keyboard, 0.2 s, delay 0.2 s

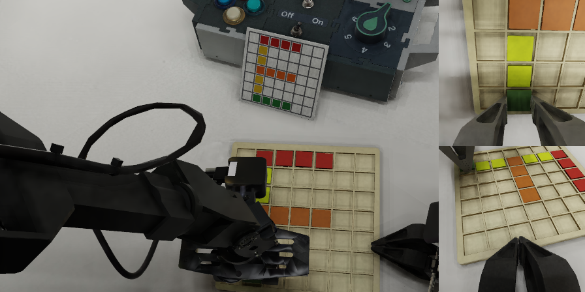R 110 711 183, -79 54 29, 35 1 94, 0. L -59 705 157, 1 100 0, 99 -1 -11, 22. Camera 729, -13 89 43, 99 14 0

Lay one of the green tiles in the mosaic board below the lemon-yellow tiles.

L> x10
